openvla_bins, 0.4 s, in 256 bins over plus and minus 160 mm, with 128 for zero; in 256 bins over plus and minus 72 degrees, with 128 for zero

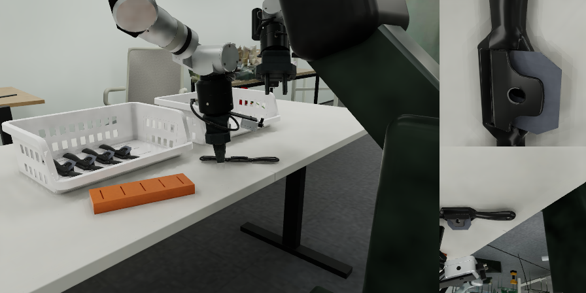R 159 -161 967, -3 95 -31, 100 1 -5, 37. L 1 17 898, 10 95 30, -5 31 -95, 52. Camera 307, 0 -95 -30

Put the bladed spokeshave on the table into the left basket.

128 128 128 128 128 128 108 129 132 130 128 128 128 149
